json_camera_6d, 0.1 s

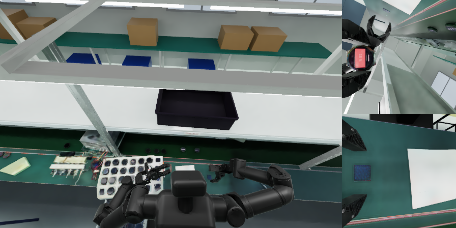R 339 529 1206, -36 58 73, 4 -77 63, 83. L -10 424 1098, 94 -31 17, -19 -85 -48, 54. Camera 1310, 2 -63 -78
{"right": {"position": [0.339, 0.529, 1.206], "rotation": [-0.931, -0.258, -0.258, 0.039, -0.773, 0.633], "gripper": 0.083}, "left": {"position": [-0.010, 0.424, 1.098], "rotation": [-0.296, -0.416, 0.860, -0.195, -0.855, -0.481], "gripper": 0.054}}

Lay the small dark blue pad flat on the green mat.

{"right": {"position": [0.338, 0.534, 1.210], "rotation": [-0.930, -0.258, -0.261, 0.038, -0.774, 0.632], "gripper": 0.080}, "left": {"position": [-0.011, 0.424, 1.098], "rotation": [-0.297, -0.416, 0.860, -0.193, -0.856, -0.480], "gripper": 0.042}}
